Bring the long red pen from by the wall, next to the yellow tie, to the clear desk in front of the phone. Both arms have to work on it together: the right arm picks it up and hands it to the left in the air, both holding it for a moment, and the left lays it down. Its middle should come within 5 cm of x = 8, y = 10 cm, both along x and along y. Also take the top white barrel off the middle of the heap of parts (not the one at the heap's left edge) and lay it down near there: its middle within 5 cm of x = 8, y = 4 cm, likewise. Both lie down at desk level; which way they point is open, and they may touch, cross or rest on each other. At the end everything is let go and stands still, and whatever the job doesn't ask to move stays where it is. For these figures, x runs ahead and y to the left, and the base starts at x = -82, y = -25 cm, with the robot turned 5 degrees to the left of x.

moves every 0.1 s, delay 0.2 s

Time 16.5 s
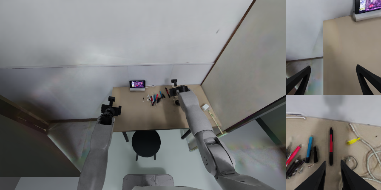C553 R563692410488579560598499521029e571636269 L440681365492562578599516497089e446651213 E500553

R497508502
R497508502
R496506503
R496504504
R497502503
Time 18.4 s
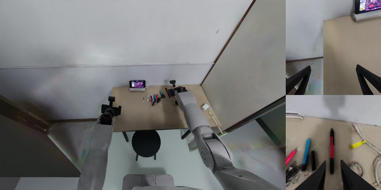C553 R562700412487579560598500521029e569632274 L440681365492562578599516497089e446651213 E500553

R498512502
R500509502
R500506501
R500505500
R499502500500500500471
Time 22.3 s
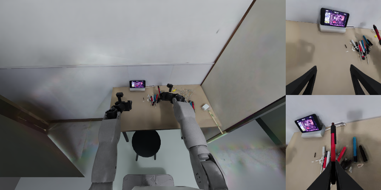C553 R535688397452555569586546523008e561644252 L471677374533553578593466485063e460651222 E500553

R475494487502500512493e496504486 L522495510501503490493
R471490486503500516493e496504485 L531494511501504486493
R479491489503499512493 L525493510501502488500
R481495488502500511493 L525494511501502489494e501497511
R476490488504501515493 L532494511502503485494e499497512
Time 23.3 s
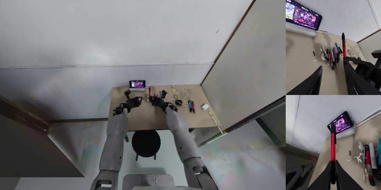C553 R513681387435523572559575529008e555647241 L494675382558533575570433475041e463650232 E500553

R498498499e511500500 L522496510501502492495e494496513
R498497500e514500502 L515499510501502493500
R500497501 L504498509500500496500
R505497503 L505498509
R499498500 L507500508e495497509
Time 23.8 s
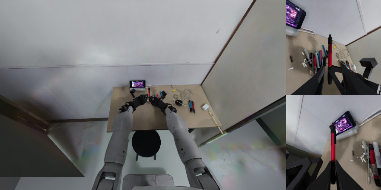C553 R513680386435521573557577529008e557648240 L506674386565522572557423472034e465648238 E500553

R497498499 L508499509e493497510
R497498500e512499502 L507498507
R500498501e514499502 L500500508
R504499501 L500500507
R504497502 L503500507
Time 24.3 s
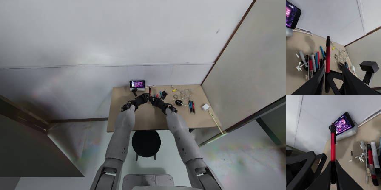C553 R512681385434521572557577529008e559648240 L510674389566522572556422472034e464648241 E500553

R498498500 L503498505e493497506
R497498500 L501498503e492498504
R498498500
L495499502
L497499501
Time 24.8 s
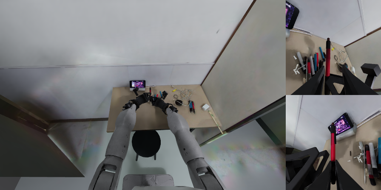C553 R514681386435521573558577529008e561648240 L512674390566521572556422472034e463647243 E500553

L499499501
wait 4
L502502508
L505505513
L506504514
L507500512
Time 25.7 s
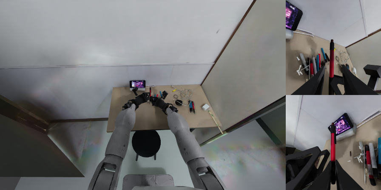C553 R514681386435521573558577529008e561648240 L510677393564523573557422473034e463646245 E500553

L510499508
L510499506e497495510
L509499505e495496509
L505499504
L498500506
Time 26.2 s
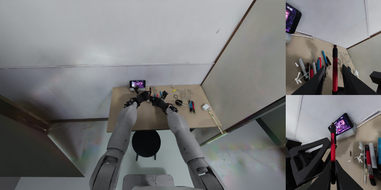C553 R514681386435521573558577529008e561648240 L516677397566521572556422472034e464644251 E500553

L500500506
L504500505
L504498503500500499466
L502497501501500499466e496498502
L501498500500500500481e496499501
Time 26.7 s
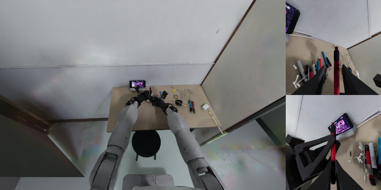C553 R514681386435521573558577529008e561648240 L515678399565521573557422472019e463644253 E500553

L500500501500500500490
L500500500500500500490
L500500500500500500490
hold
hold
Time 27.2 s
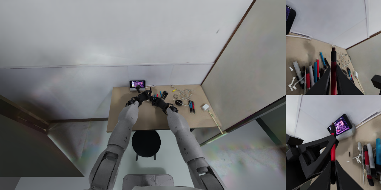C553 R515681387436521574558576528008e561648240 L516677399566520573556422471011e463643254 E500553

hold
hold
R499499500500499501525
R499499499500499501525
R500499500500500500520
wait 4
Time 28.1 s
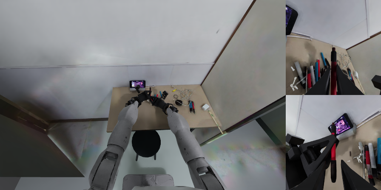C553 R514681386435521573557577529031e562648239 L515678400565520573556422472011e463643254 E500553

R510496489 L501498500
R519492478 L500498500
R517491480
R518504485497501494500 L494502496498499505490
R518509490495502489500 L487505493497498510490
R513501496497502488500 L479507489497497514490
R507502501497501488500 L474509487496496517490
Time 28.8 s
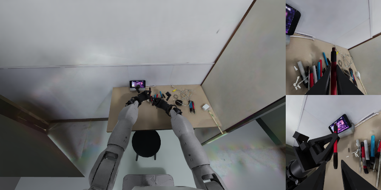C553 R521678380437526573562574527031e565649234 L513679399562527574562426475011e461644253 E500553

R504504504497501489500 L473511485495496518490e481505484
R501504505497501489500 L475510485496497518490e482504485
R502502508498501489500 L474509486496497518490
R501500509498501489500 L473509487496496518490
R501502509497502489496 L474508486496496517490
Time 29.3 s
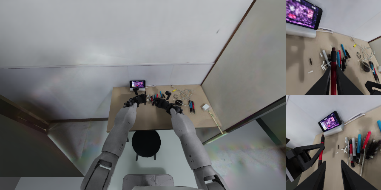C553 R523680381445541573576562522031e566649234 L501686392544551574584448485011e455646246 E500553

R501502509497502489500 L475509486496496518490
R500502509497501489500e503496513 L476510485495497518490
R498502509497501490500e503495514 L476509485495497517490
R501502510498501489500 L476508487496496517490
R504505510497502489500 L476509488496496518490
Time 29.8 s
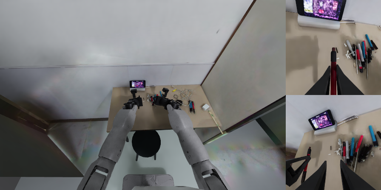C553 R520681385456554571586547518028e566648239 L488691386520567571597477495011e452648241 E500553

R505506510497502489500 L481516489496498514490
R502504510497501489500 L483520490497498509490
R499503508497501489500 L486522493499499504490
R498502508497502489500 L490527494e491498499
R498503508497502489500e500493516 L494522497
